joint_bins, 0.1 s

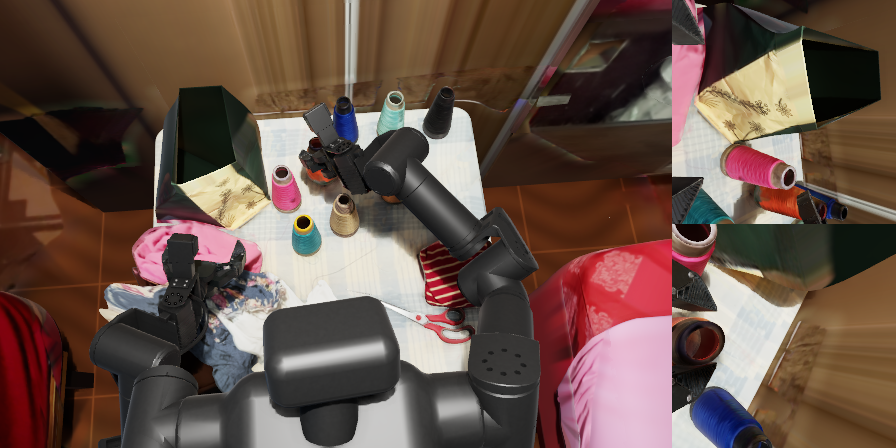R joints -46 -19 43 -89 -66 65 -30, 580 0 163, 55 32 -77, 51 -86 1, 48. L joints 23 17 16 -160 47 80 20, 363 223 230, 78 -12 -62, -16 -99 0, 108. Camera 27 -20 1331, 30 -1 -95, -7 -100 -1

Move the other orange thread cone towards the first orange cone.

128 128 128 129 129 128 129 66 128 128 128 128 128 128 128 255
